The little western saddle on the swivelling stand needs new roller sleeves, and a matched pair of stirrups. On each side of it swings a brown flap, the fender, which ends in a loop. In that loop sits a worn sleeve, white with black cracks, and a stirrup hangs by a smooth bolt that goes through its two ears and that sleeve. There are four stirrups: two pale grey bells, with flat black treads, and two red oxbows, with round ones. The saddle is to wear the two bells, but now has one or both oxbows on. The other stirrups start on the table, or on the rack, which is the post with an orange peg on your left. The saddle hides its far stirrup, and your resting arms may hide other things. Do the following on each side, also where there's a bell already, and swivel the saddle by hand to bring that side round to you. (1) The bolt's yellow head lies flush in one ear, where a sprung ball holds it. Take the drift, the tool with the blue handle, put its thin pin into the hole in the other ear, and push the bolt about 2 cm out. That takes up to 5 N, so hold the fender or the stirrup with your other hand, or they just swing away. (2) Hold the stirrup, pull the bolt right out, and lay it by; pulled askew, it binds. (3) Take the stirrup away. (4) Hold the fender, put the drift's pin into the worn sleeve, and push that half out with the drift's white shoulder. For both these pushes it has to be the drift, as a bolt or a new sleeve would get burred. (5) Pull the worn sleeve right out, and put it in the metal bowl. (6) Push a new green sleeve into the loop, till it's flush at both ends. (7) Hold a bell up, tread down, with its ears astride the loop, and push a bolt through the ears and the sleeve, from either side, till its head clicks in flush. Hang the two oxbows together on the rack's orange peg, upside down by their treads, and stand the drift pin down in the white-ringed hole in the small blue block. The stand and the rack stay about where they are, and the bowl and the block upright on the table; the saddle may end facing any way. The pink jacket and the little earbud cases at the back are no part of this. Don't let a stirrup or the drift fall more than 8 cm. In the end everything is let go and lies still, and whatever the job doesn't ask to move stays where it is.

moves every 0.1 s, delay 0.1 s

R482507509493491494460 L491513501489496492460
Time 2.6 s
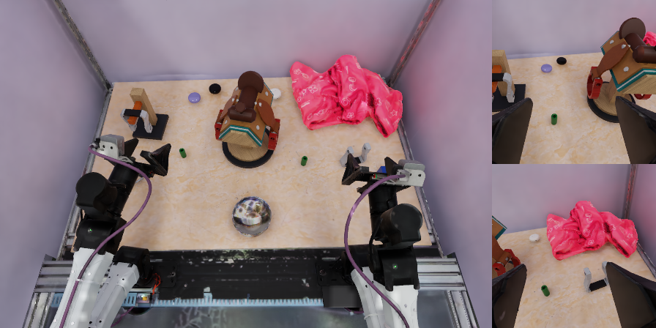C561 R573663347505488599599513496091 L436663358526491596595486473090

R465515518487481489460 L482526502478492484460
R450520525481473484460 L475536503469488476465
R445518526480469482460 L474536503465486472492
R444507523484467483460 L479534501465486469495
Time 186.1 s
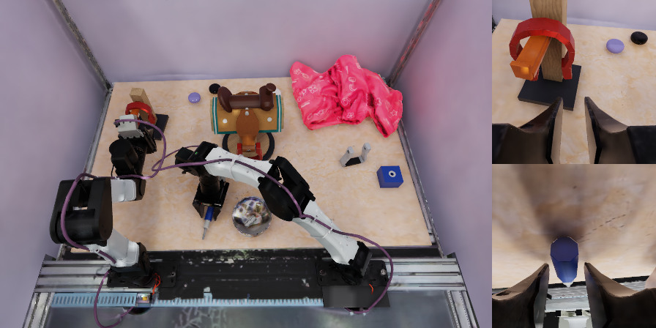C561 R466736335497598478598499482040 L414705396495508600599491505022

L497499495
L497503497
L497503497
L497503497
L498503497
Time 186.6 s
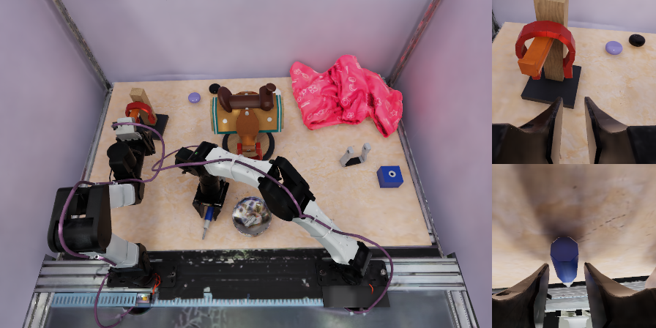C561 R466736335497598478598499482040 L413704396495507600599491506022

L501503497
L502503498
L501503498
L501503499
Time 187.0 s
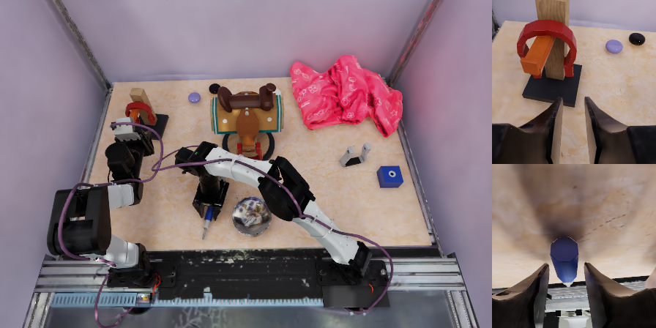C561 R466736335497598478598499482040 L413704395496508600599490505022

hold
hold
hold
hold
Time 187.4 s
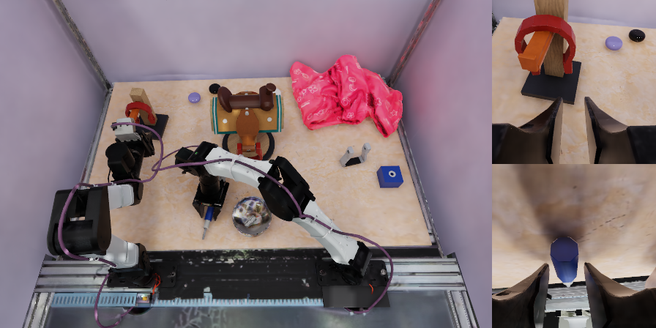C561 R466736335497598478598499482040 L413705395496509599599490505022

R500499500500500501468
R500500500500500501468
R500500500500500501477
R498499501500500501488
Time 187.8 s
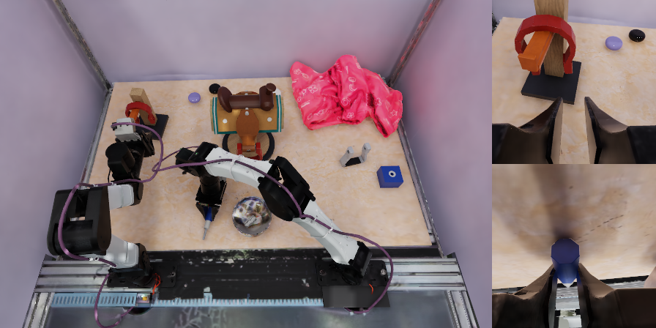C561 R467736335497597478598499482022 L413705395496509599599490505022

R498499501501500501487
R498500501501500501487
R498497501
R498494501
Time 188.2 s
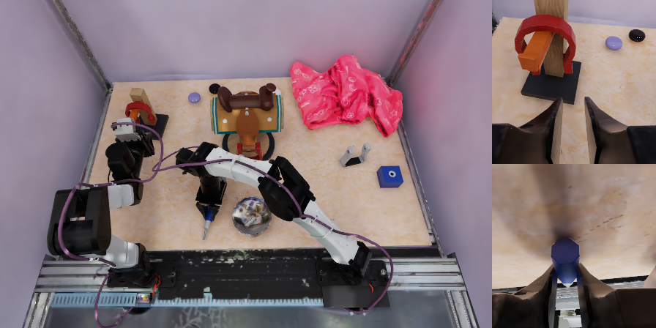C561 R467736335497597478598499482022 L413705395496509599599490505022

R498491501
R498488501
R499469500501501502490
R500451498502502503490
R509441491510511511490
R516439485519520519490
R528447487525529524490
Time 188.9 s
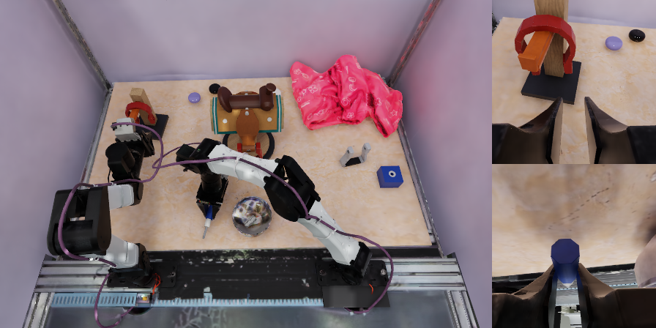C561 R474726331494598481597502475022 L413705395496509599599490505022

R518454500530532529490
R512468520532535532490 L520499493498501486500
R515478533532537530490 L541499485497502471500
R524481544532537529490 L558500477494502458500
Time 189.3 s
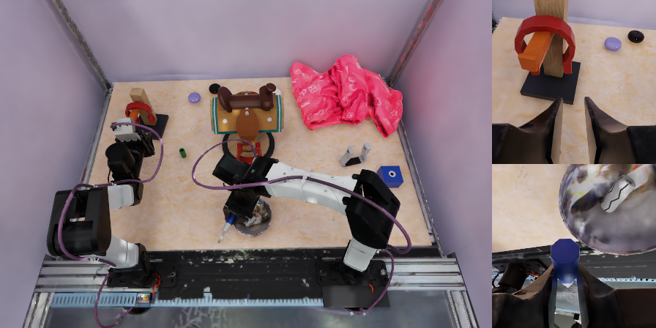C561 R489715326470595513583533454022 L416703394498508600599483503022

R528475553533537529490 L565505474491502450500
R533472562533536529490 L563510474487500447500
R537471570532536528490 L561514474484498446500
R541474574530533525490 L562515473481497446500
